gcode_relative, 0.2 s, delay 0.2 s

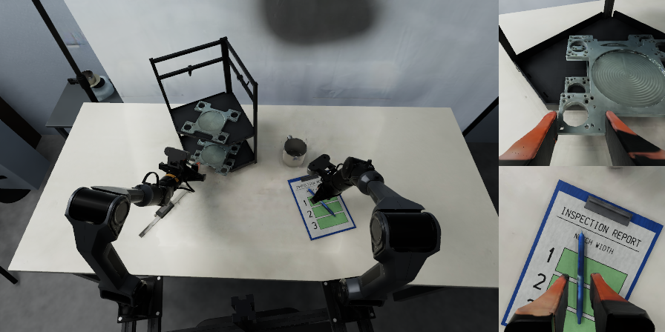R 314 -255 69, 19 18 -96, 62 -79 -2, 23. L 432 194 53, 78 -23 -58, -29 -96 -1, 44. Camera -102 -38 920, 52 2 -86, 2 -100 -2

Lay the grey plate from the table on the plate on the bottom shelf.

T1 G91 G1 X0.0 Y0.0 Z0.0 A0.0 B0.0 C0.0 S23.9
T2 G91 G1 X-0.2 Y-0.3 Z-0.9 A0.0 B0.0 C0.0 S32.3
